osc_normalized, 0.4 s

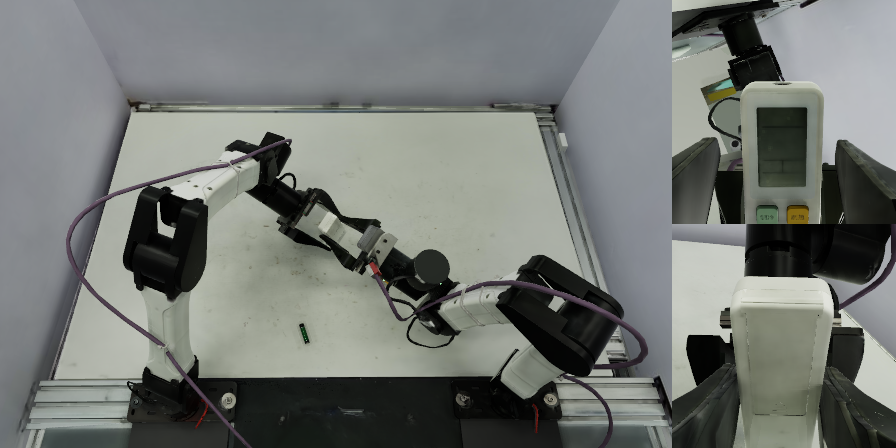R 268 20 207, 51 83 23, 75 -56 36, 36. L 294 22 143, -28 -76 -59, 75 -55 35, 60. Camera -159 13 945, 51 0 -86, -1 -100 -1

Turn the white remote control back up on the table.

[0.030, -0.021, -0.053, 0.008, 0.198, -0.148, 1.00, 0.079, 0.221, 0.182, -0.002, -0.006, 0.003, -0.34]
